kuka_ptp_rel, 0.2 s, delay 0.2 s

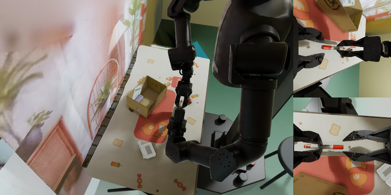R joints -68 -20 126 -106 -70 43 -19, 186 -23 45, 0 22 -98, 100 0 0, 15. L joints 9 39 -37 -80 -4 -19 -43, 184 67 51, 1 -83 -56, -100 -1 0, 34. Camera 184 748 1093, 16 -59 -79, -97 -25 0

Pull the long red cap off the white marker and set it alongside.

R: PTP_REL {A1 0.02, A2 0.01, A3 0.00, A4 -0.01, A5 -0.10, A6 0.00, A7 -0.10}
R: GRIP(0.0)
L: PTP_REL {A1 -1.23, A2 -1.05, A3 -0.73, A4 1.21, A5 -0.66, A6 -0.15, A7 -0.63}
L: GRIP(34.1)
